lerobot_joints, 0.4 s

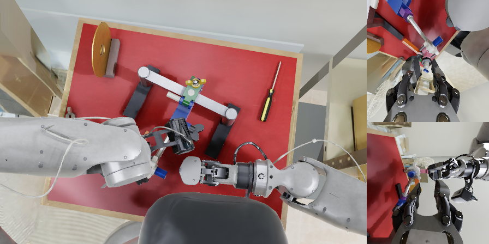R joints -24 -34 -13 -113 -126 24 -24, 247 35 214, -6 100 -1, 0 1 100, 35. L joints -40 -47 31 -134 -18 18 -63, 252 129 226, 3 -3 -100, -89 -45 -1, 23. Camera 179 26 1255, 16 2 -99, 13 -99 0
{"right_j1.pos": -23.8, "right_j2.pos": -34.5, "right_j3.pos": -12.6, "right_j4.pos": -113.1, "right_j5.pos": -126.2, "right_j6.pos": 23.9, "right_j7.pos": -24.2, "right_grip.pos": 29, "left_j1.pos": -39.5, "left_j2.pos": -47.4, "left_j3.pos": 31.4, "left_j4.pos": -133.8, "left_j5.pos": -17.7, "left_j6.pos": 17.6, "left_j7.pos": -62.7, "left_grip.pos": 19}

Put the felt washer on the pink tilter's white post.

{"right_j1.pos": -23.8, "right_j2.pos": -34.5, "right_j3.pos": -12.6, "right_j4.pos": -113.1, "right_j5.pos": -126.2, "right_j6.pos": 23.9, "right_j7.pos": -24.2, "right_grip.pos": 30, "left_j1.pos": -39.5, "left_j2.pos": -47.5, "left_j3.pos": 31.4, "left_j4.pos": -133.7, "left_j5.pos": -17.7, "left_j6.pos": 17.7, "left_j7.pos": -62.7, "left_grip.pos": 28}
